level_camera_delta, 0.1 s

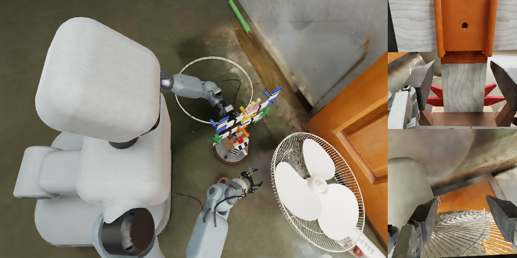R 297 1009 182, 69 62 38, -29 -24 93, 57. L 233 1021 400, 50 -7 -86, -86 1 -50, 62. Camera 1290, 0 93 38, 100 0 0

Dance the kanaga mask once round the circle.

R500500500500500500501 L493500510500500500502
